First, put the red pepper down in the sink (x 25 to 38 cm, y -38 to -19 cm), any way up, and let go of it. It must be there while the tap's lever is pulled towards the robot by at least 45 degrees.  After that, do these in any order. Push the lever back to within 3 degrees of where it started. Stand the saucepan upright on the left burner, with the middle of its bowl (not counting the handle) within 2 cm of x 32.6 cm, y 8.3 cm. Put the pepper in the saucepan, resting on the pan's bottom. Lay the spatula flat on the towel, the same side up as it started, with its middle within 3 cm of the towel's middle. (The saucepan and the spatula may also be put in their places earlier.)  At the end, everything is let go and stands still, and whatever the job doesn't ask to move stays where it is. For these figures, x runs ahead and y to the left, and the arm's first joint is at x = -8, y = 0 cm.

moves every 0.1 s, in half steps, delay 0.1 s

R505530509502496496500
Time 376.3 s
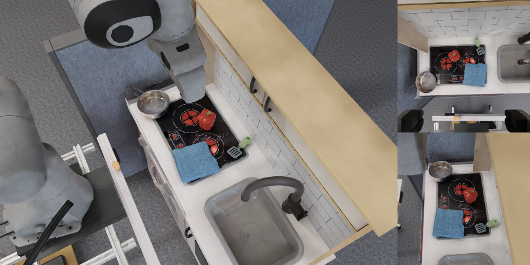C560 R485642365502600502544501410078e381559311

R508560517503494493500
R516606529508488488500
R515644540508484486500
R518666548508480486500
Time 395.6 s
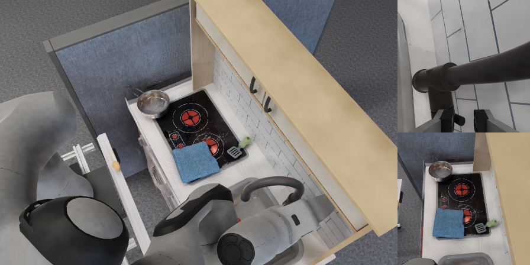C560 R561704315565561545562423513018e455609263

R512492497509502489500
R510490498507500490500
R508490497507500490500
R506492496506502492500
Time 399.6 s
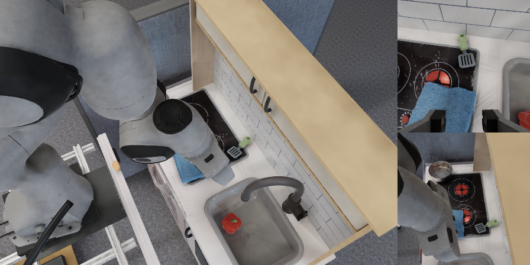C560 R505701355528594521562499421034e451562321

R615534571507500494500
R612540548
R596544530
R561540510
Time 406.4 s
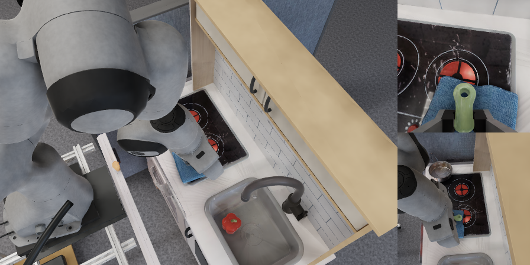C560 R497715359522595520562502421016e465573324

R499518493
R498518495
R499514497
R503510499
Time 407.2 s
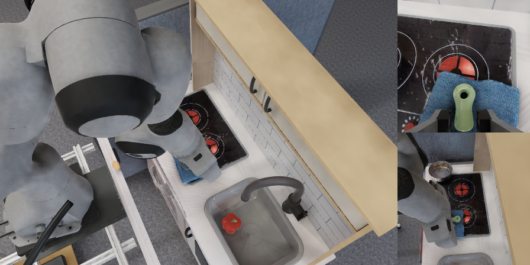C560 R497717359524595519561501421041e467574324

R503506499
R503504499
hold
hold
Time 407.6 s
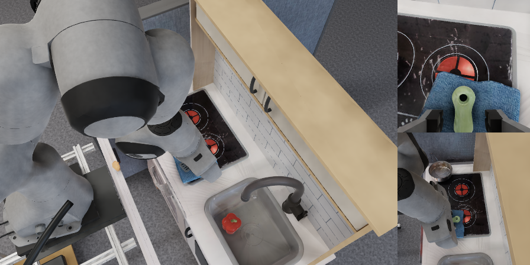C560 R497718359524595519561500421040e468575325

hold
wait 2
R493472495
R485446489
R467422505500496500495
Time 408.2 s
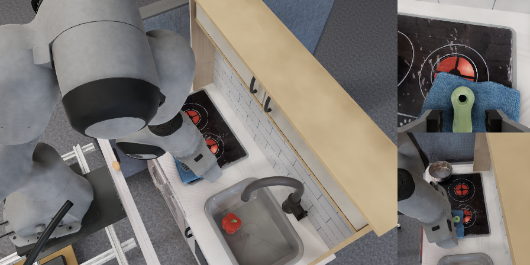C560 R497717359525595519562500421040e466574325

R445406520497494503495
R421418550492492508495
R404434578490490509500
R397454594487490510500
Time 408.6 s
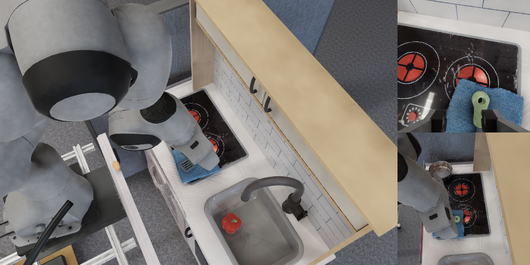C560 R491707367522595522567501426033e457566329

R397466605487490510500
R399474609487490510500
R405480606488492508500
R426482588490496507500
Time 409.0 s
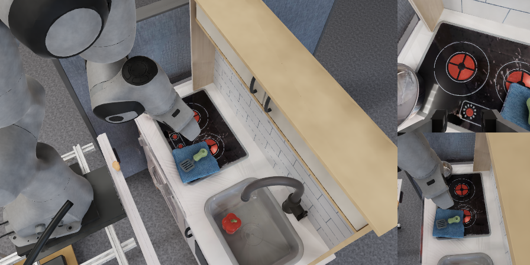C560 R476705384516597518573500432032e445561343

R444484572493498506500
R469486541496500505500
R486488516
R498490499
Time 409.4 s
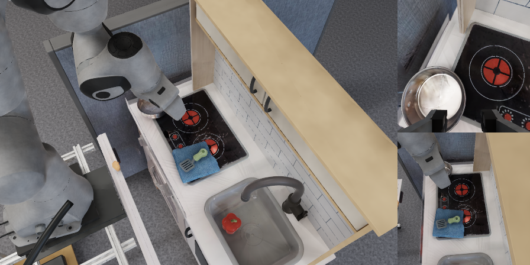C560 R469704394515598516575499434032e437560352

R501492492
R500492491
R497490497
R496490500
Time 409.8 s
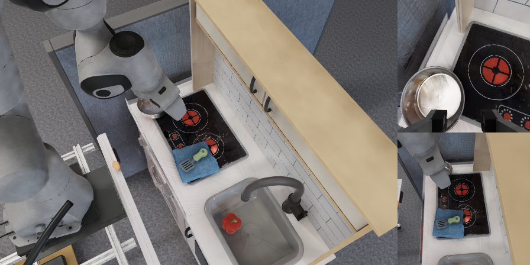C560 R470704393514598515574500433032e435560352

R495492502
R496496500
R497500497
R498502495
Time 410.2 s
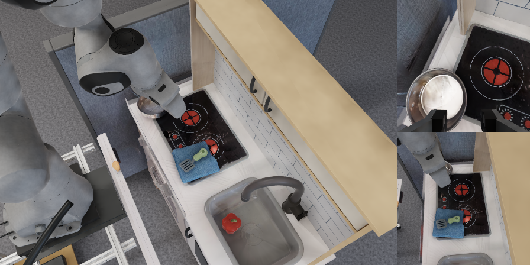C560 R469702394514598516574500433032e433559352

R499504493
R498504495
R499502497
hold
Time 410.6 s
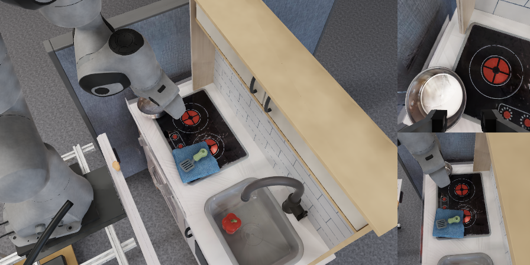C560 R469703393514598515574500433032e434559352

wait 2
R503520503
R508540508
R510560511
R514578517
R517578521
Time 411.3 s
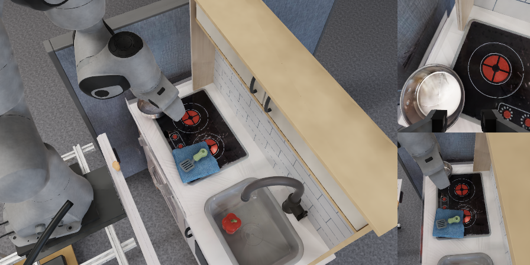C560 R469706392515598514574498433032e439562354

R518574523
R517562521
R518552519
R517538516
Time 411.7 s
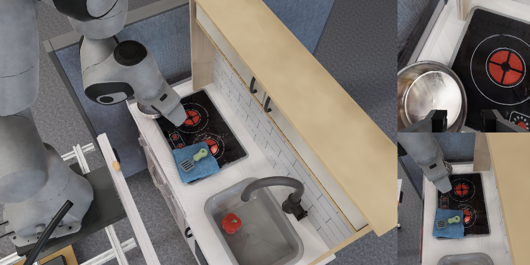C560 R470714394514598514574499433032e448568359

R515526515
R514518513
R514512513
R513512510504500500495
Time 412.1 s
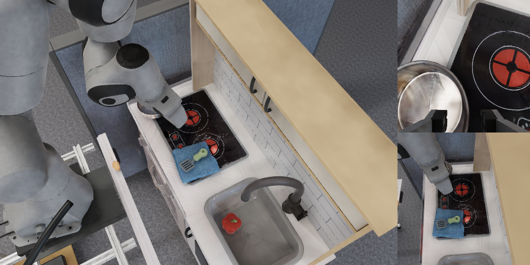C560 R470716394513598514574499433032e451571360

R513510510504500500495
R512512508504500500493
R506510507503500499493
R499506506502500501493
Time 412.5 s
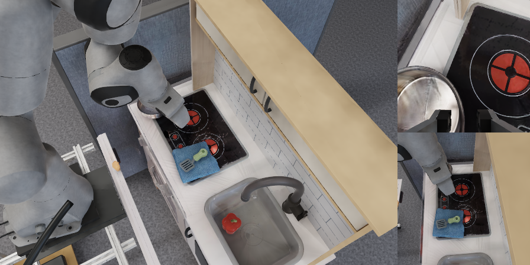C560 R472717395514598515574500433011e454572360

R495502507502500501495
R496498505500500500494
R497494501500500500495
R501494498500500500495
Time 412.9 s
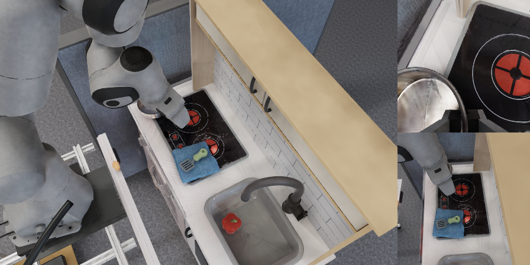C560 R472718396513598516574500433006e455573360

R501494498500500500495
R501494498500500500495
R501494498500500500506
R501494498
R501496498
R499496497
R499482497
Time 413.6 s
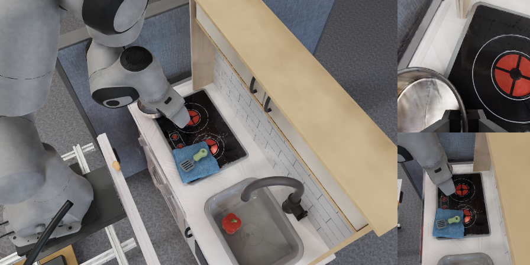C560 R472718396514598516574500433006e455573360

R499466497
R497458497
R494454493
R492464492
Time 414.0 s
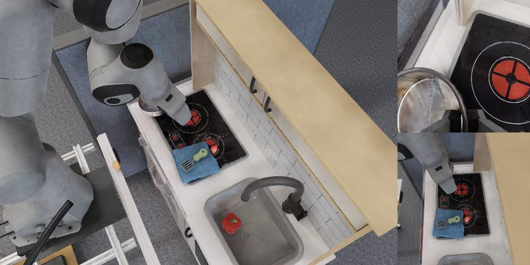C560 R473714397514598517575501433005e452570358

R489476491
R488488492
R488496492
R487500494
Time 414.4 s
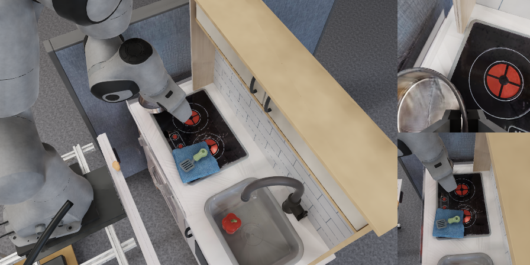C560 R473711396515598517575500434005e448567357

R489500495
R490498498
R494498499
R496498500
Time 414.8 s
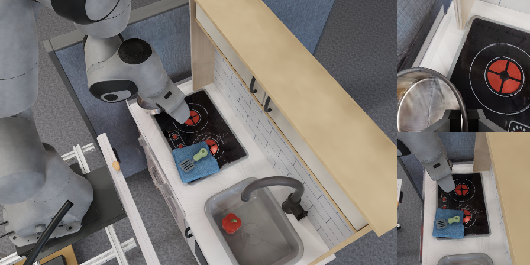C560 R472711396513598516574501433005e447567357

hold
hold
hold
hold
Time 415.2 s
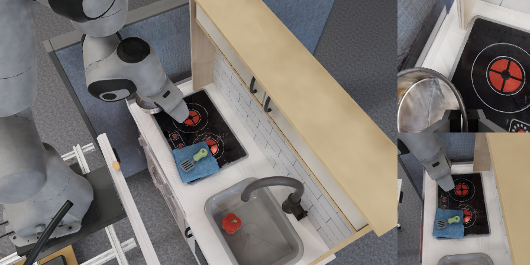C560 R471711395514598516574500433005e447566357

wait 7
R530502491
R558502482
R599504469
R632504464
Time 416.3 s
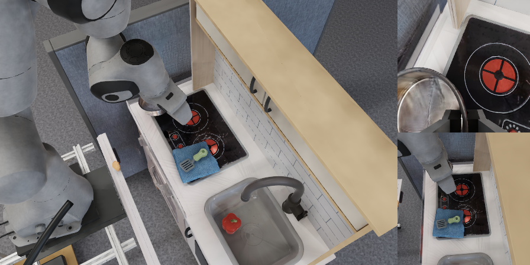C560 R476712393514598514574499433005e448566355

R647504460
R649506461
R605520475
R566534490
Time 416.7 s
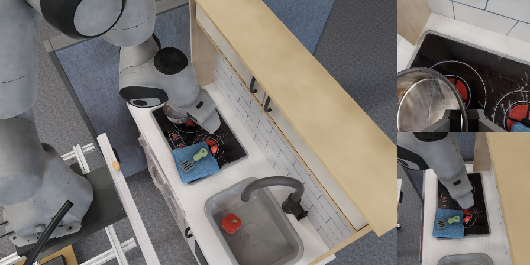C560 R497711386514598515574500432005e452567351

R527544503
R509548509
R507544510
R512540508
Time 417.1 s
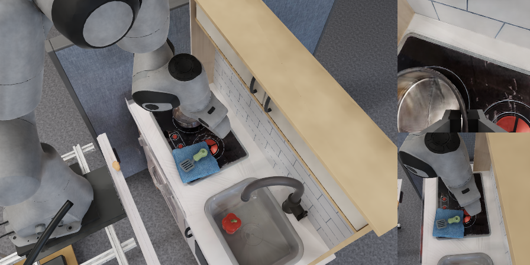C560 R498715385512598515574501433005e456569351

R513530506
R515524506
R513518506
R512516508
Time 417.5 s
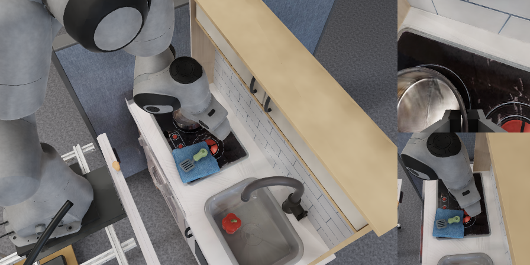C560 R499717385512598515574501433005e458571351

R510516507502500496525
R510516507502500496525
R509516504502500496517
R507512503
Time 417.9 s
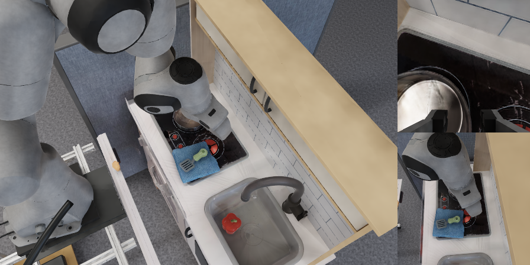C560 R500718386514598515575500433031e460573351

R504508502
hold
R499496502
R499494502
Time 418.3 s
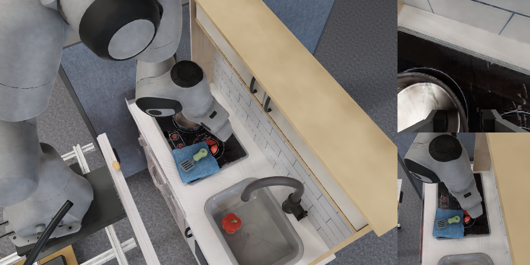C560 R500719386514598515575500433030e462574351

R497494501
R498494499
R498494499
R498494499
R498494499
R498494499
R498494499
R496496498
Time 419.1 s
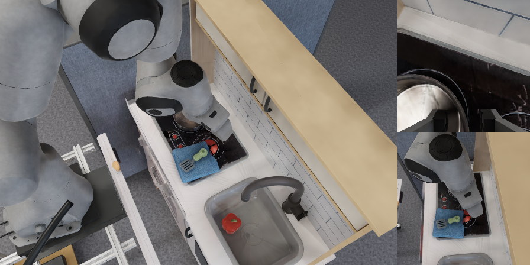C560 R501719386514598516574500433030e462574351

R496496498
R495498498
R495500498
R494500499
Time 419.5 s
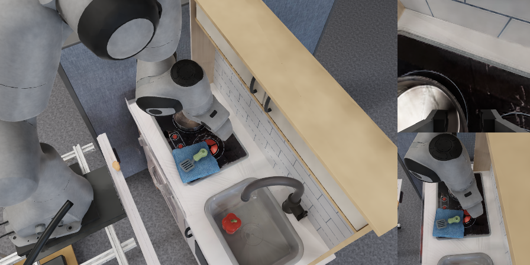C560 R501719386514598516574500433030e461574351

R496500500
hold
hold
hold
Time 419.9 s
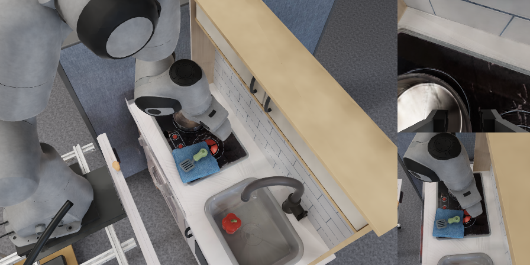C560 R500719386514598515574500433030e461573351

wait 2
R497470492
R492440488
R491422452500512500540
R493412418500524500540
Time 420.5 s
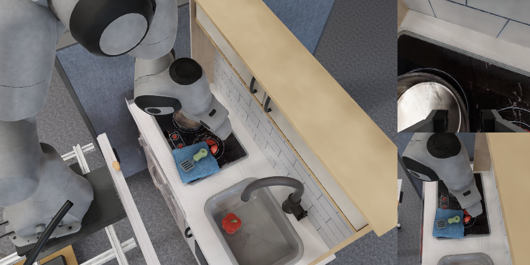C560 R500714385515598515574500432043e457570349

R494432375502540501527
R498456342502550501505
R501476325502554501500
R507490321502556501500
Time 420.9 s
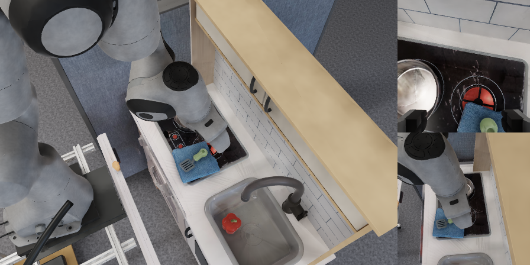C560 R500706365517598512558500418068e450563339

R519496329502544496500
R529500340502532495500
R546506347503512493500
R559510351503498493500
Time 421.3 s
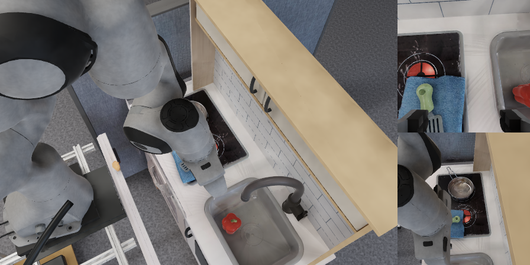C560 R503705339520598508539500408068e449562324

R570526358505480493500
R577540366507468494500
R572558396506460496500
R563570421507458499500
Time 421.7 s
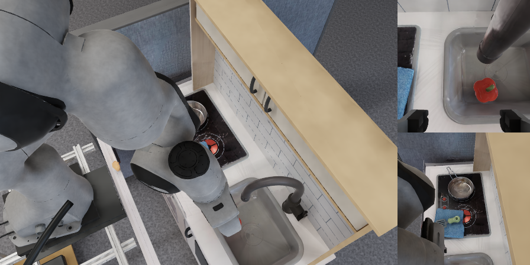C560 R510706320522597509546498411068e450563312

R546562459507468499500
R535546485507478499500
R527530499505486498500
R522518499503490497500
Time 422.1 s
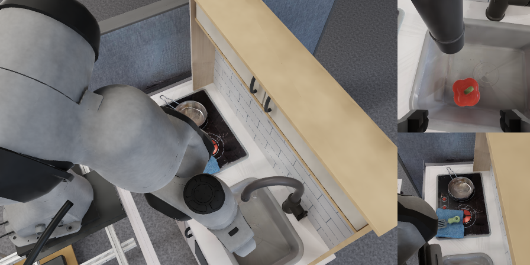C560 R514713313520597514558500418068e454569302

R519512497503492497500
R518510495503494497500
R515512496
R510510498
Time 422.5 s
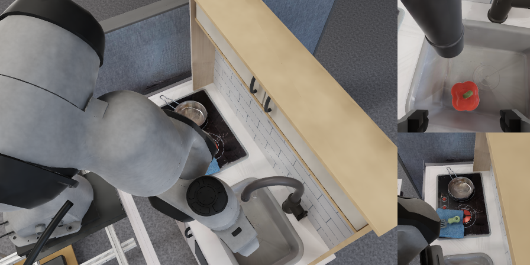C560 R516713313521597515560500420068e456570301

R504508500
R502502501
hold
R499496502
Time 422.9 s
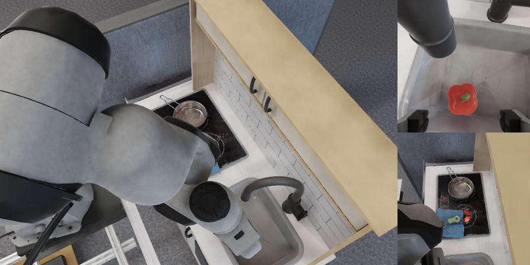C560 R517715313521596517560501420068e456572299

R499496502
R498496499
R498496499
R498496499
R498496499
R498496499
R498496499
R499516502
R502534505
R505556509
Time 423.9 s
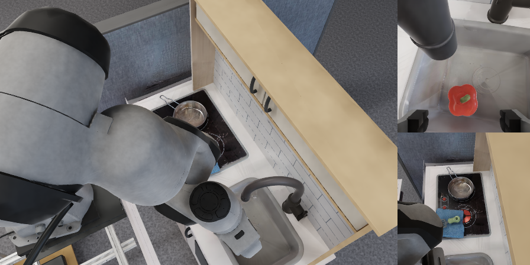C560 R517715313520596517560501420068e458573298

R510574513
R513576515
R516572514
R516562509
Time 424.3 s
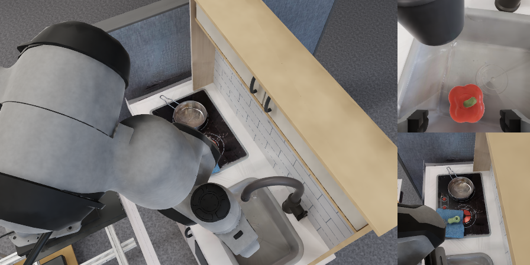C560 R517722315519597517560502420068e462577298

R515552505
R515538500
R512528499
R510520498497498497495
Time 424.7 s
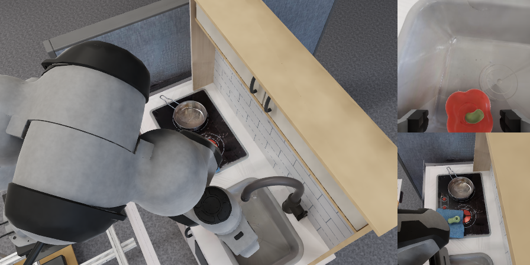C560 R518727315519597517560502420068e466582297

R507516499495498496495
R507514499495498498493
R504514500496500498493
R504514500498500499493
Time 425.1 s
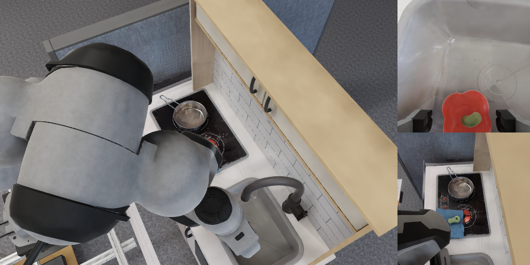C560 R518728315520597516560501420052e467583297

R504510500499500497493
R503508499500500500493
R501504498500500500493
R498504499500500500493
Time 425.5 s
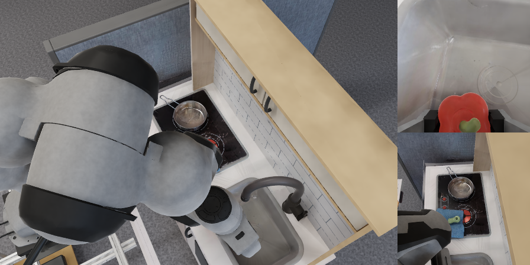C560 R519728315521597516560500420043e468584297

R498504499500500500495
R498504499500500500495
R498504499500500500493
R498504499500500500495
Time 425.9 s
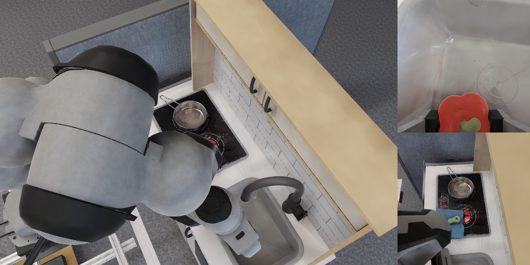C560 R519728315521597516560500420042e468583297

R498504499500502500495
R498504499500502500506
R495476496
R491448491
R484414486
R475378482
R466366483
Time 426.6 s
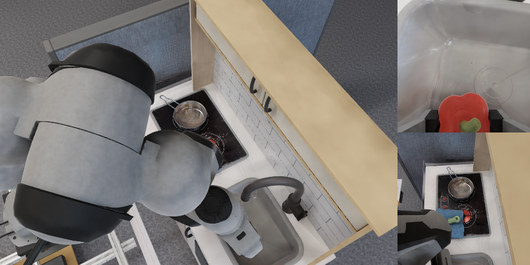C560 R520724314523596516560499420042e464580297

R456364481
R454398486498500505500
R454434490497500507500
R458462497497500507500
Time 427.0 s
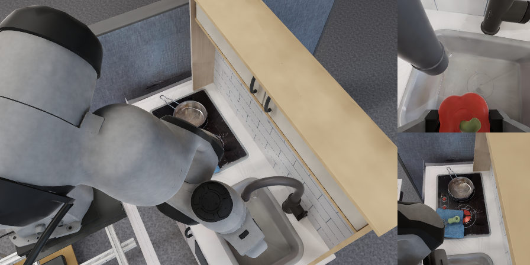C560 R519710312524596517561499420042e454570298

R463478503499502508500
R470484504499502506500
R472484503499502506500
R478482499
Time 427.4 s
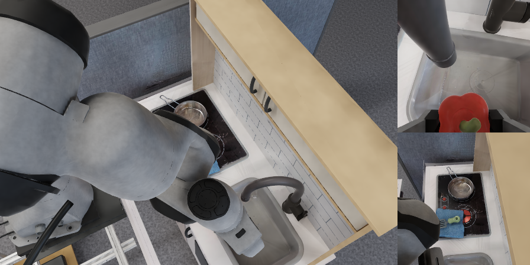C560 R516709312522596517561500421042e451567300

R486484498
R493488497
R498492499
hold
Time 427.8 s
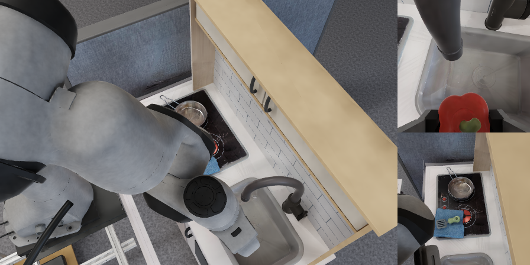C560 R514707312520597515560500420042e449565301

R504502502
R504506502
R504506502
R504506502
R504506502
R504506502
R504506502
R504506502
R504504500
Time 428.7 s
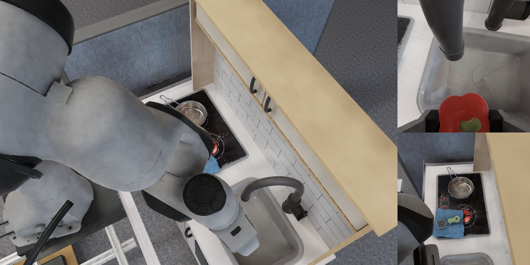C560 R514707312520597516560500420042e448565302

R505502498
R505502498
R505500498
R503500497
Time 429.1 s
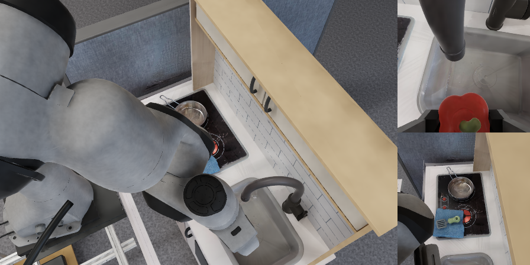C560 R514707312520597516560501420042e448565302

hold
hold
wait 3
R484494526500510500500
R468486552500520500500
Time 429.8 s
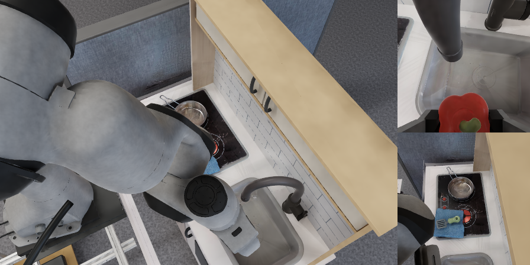C560 R515707312521597516560500420042e449565302

R451478596500528500500
R435472631497530501500
R433468652496522500500
R434464654493512501500
